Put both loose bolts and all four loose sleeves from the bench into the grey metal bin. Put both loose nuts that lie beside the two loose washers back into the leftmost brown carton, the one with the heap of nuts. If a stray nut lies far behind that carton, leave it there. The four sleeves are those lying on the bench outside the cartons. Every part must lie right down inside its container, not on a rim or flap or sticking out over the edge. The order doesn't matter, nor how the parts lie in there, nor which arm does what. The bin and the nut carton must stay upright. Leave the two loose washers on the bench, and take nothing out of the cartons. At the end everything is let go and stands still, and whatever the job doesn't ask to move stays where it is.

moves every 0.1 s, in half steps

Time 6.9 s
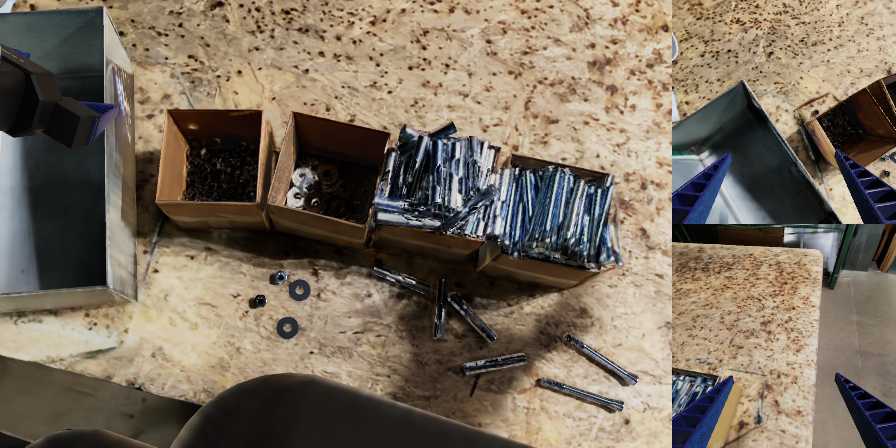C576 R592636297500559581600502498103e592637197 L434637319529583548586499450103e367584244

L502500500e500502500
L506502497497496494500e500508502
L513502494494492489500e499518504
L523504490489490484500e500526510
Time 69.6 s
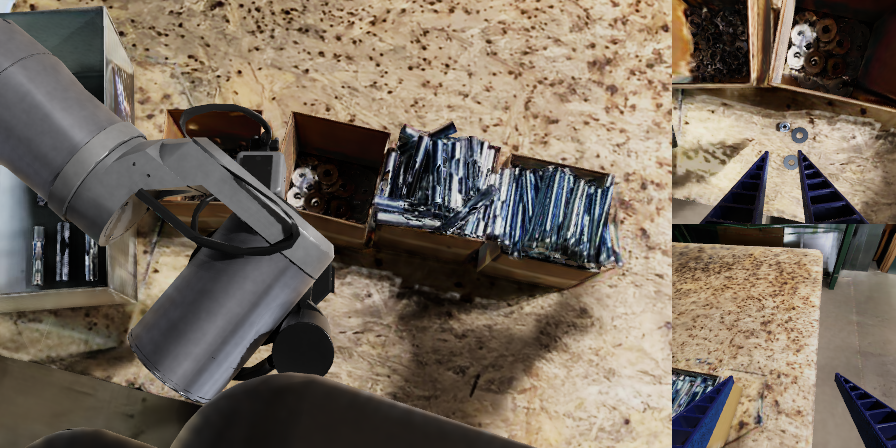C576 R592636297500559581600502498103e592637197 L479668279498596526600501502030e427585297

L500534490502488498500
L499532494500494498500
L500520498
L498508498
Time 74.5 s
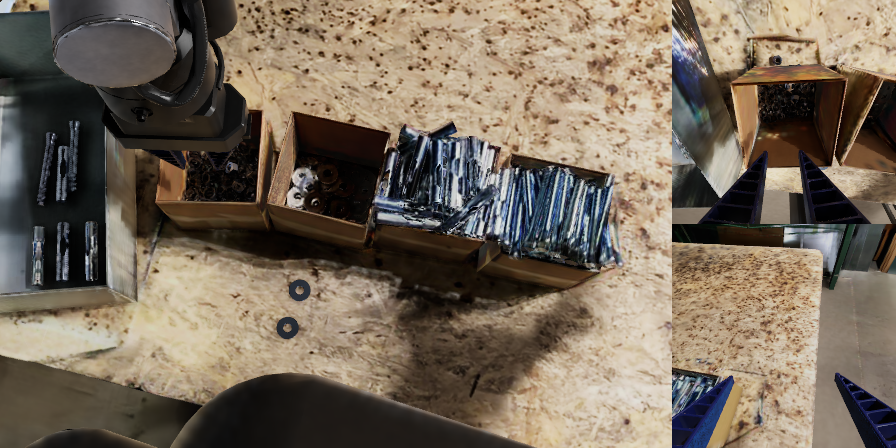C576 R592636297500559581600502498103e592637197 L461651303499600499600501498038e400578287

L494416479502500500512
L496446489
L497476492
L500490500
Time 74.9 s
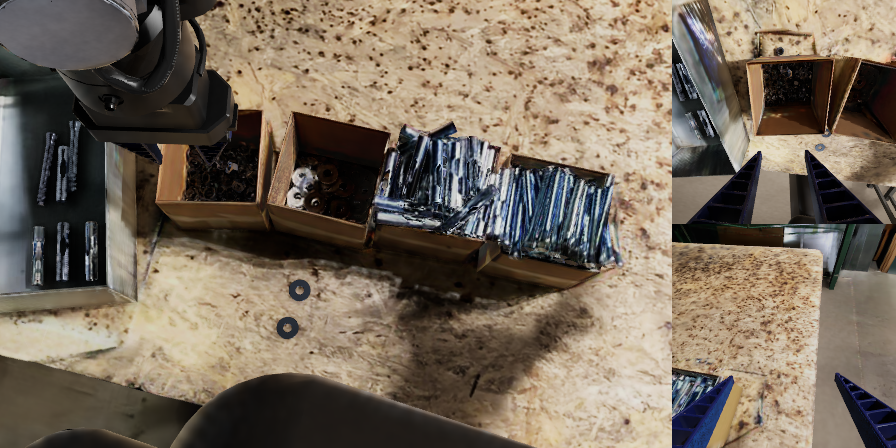C576 R592636297500559581600502498103e592637197 L460641301500600500600500498044e399574285

hold
hold
hold
hold
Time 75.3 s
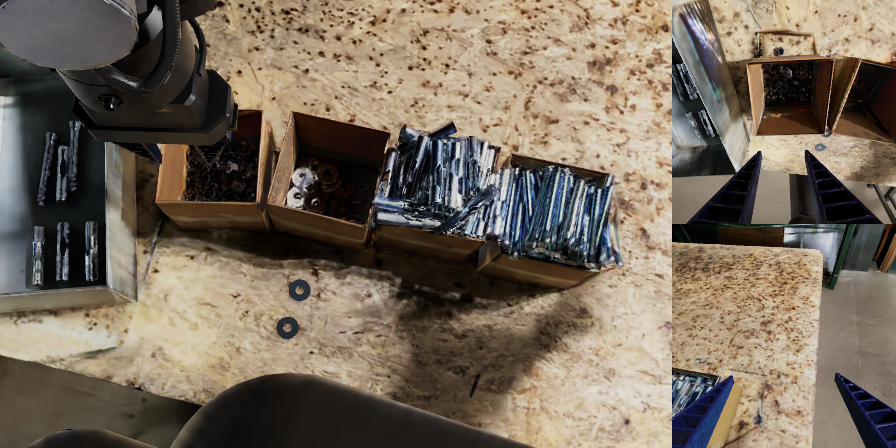C576 R592636297500559581600502498103e592637197 L460641301500600500600500498044e399574285

hold
hold
hold
hold
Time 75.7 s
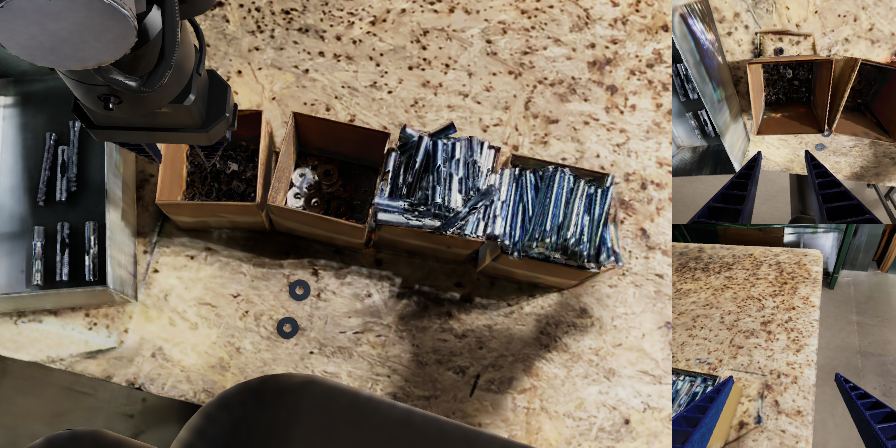C576 R592636297500559581600502498103e592637197 L460641301500600500600500498044e399574285

hold
hold
hold
hold
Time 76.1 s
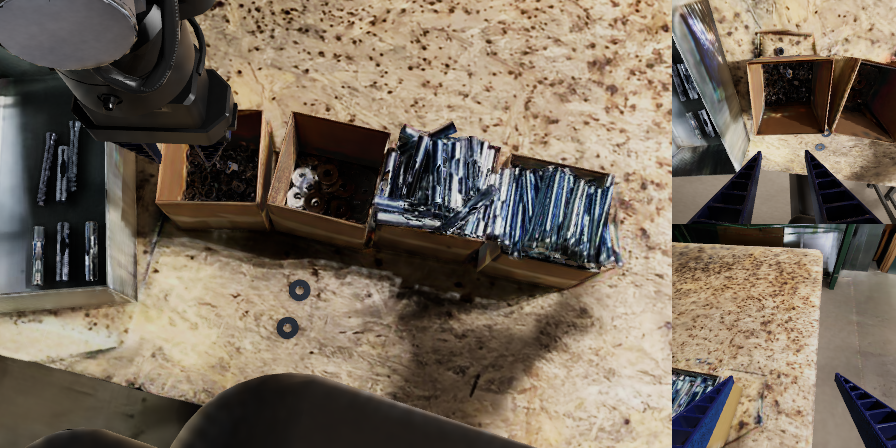C576 R592636297500559581600502498103e592637197 L460641301500600500600500498044e399574285

done
